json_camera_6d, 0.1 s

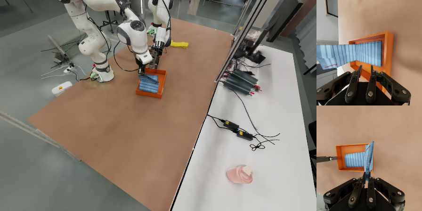R -111 -233 921, -2 46 89, -18 87 -45, 12. L -23 -366 1205, -16 97 18, 9 -17 98, 33. Camera 877, 5 -58 -81
{"right": {"position": [-0.111, -0.233, 0.921], "rotation": [0.984, 0.167, -0.060, -0.176, 0.874, -0.453], "gripper": 0.012}, "left": {"position": [-0.023, -0.366, 1.205], "rotation": [-0.982, -0.177, 0.059, 0.089, -0.167, 0.982], "gripper": 0.033}}

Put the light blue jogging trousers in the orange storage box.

{"right": {"position": [-0.111, -0.233, 0.921], "rotation": [0.984, 0.167, -0.060, -0.176, 0.874, -0.453], "gripper": 0.000}, "left": {"position": [-0.021, -0.375, 1.210], "rotation": [-0.983, -0.172, 0.061, 0.090, -0.166, 0.982], "gripper": 0.033}}
